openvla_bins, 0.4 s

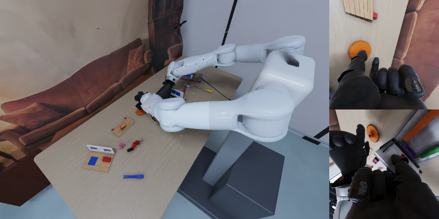R -24 -45 1021, -1 72 70, 60 -55 58, 4, tips 16 -140 182, 9 -155 184, -6 -136 119, 4 -135 105, 26 -135 103. L -184 -20 1070, -25 69 68, -26 -72 64, 32, tips 13 132 192, 17 175 190, -2 143 106, 14 142 90, 40 133 86. Camera 843, 0 -67 -75

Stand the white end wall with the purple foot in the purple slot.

128 125 124 132 124 132 0 128 128 128 128 128 128 128 128 128 128 128 128 128 128 128 128 128 128 128 128 128 94 128 128 128 128 128 128 128 128 128 128 128 128 128 128 128
